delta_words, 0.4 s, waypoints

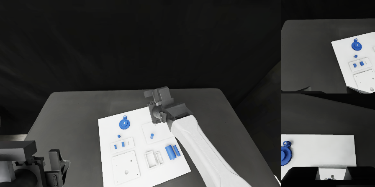R 77 548 280, -18 82 54, 95 0 30, 9. L -255 414 56, -3 65 76, 100 0 3, 74. Camera 642, 1 77 63, 100 -1 0

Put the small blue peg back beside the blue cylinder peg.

R right 11 down 35 near 1 tipnear 3 tipright 1 close 9 L right 0
